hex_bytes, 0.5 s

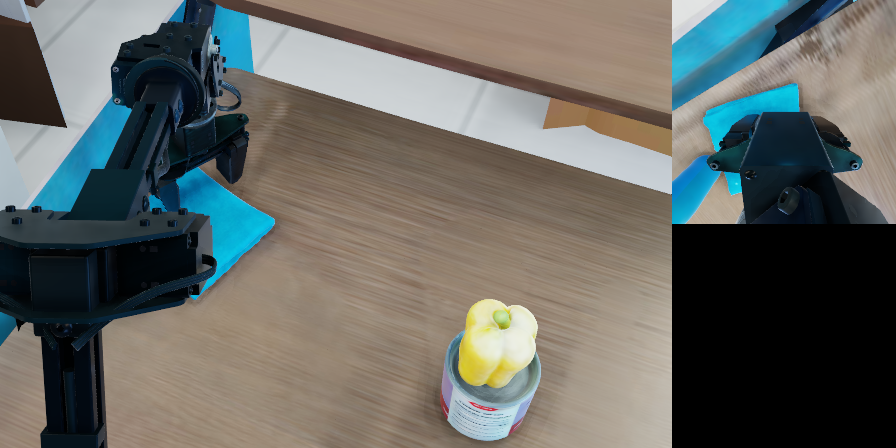R -120 546 497, -8 99 9, 79 0 61, 49. Camera 572, 0 77 64, 100 0 0

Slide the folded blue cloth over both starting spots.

3F290976E74E829C62000
